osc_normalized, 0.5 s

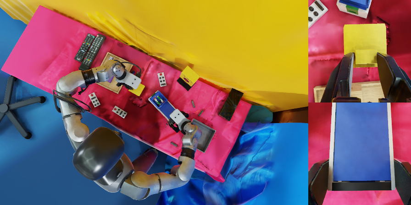R 309 -105 21, 8 60 -80, 99 -15 -1, 66. L 298 139 107, 5 -48 -88, -99 -12 1, 28. Camera 184 -74 1131, 11 8 -99, 62 -78 0

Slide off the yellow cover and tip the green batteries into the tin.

[-0.004, -0.031, 0.175, -0.026, 0.005, -0.004, 0.37, -0.023, 0.022, -0.053, -0.002, -0.002, 0.123, 1.00]
